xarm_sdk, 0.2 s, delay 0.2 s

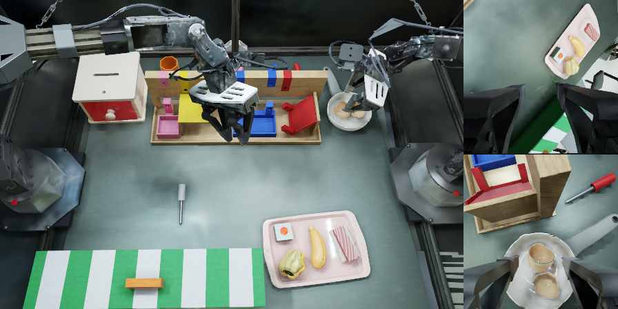R 209 -281 69, 11 38 -92, 97 -26 0, 53. L 33 8 194, -41 -33 -85, -53 -67 52, 34. Camera -289 26 770, 44 -1 -90, -2 -100 1
right.set_servo_cartesian([209.4, -281.4, 69.0, 179.8, -23.1, 74.9])
right.set_gripper_position(710)
left.set_servo_cartesian([33.0, 8.4, 194.2, 148.6, 5.7, -42.0])
left.set_gripper_position(463)

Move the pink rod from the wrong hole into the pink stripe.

right.set_servo_cartesian([215.0, -277.7, 76.0, 178.9, -24.1, 75.5])
right.set_gripper_position(705)
left.set_servo_cartesian([173.8, -1.7, 199.4, 137.2, 7.3, -24.3])
left.set_gripper_position(462)
